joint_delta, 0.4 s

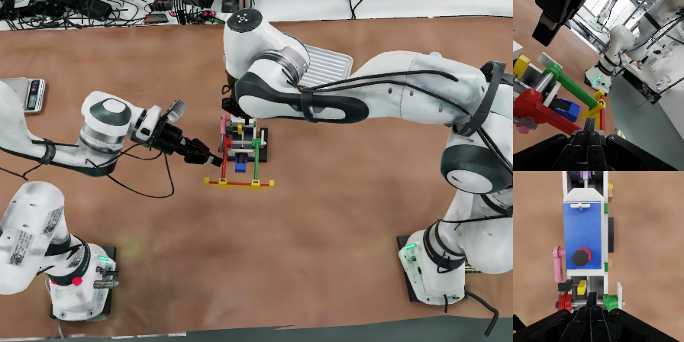R joints 79 13 -21 -97 5 110 62, 311 18 321, 1 1 -100, -8 -100 -1, 0. L joints 76 36 -119 -158 -74 145 89, 205 100 291, -33 -88 -33, -74 3 67, 0. Camera -271 20 1221, 43 -2 -90, -4 -100 0

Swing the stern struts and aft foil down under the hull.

R500500500500500500500501 L466481513511466513521501
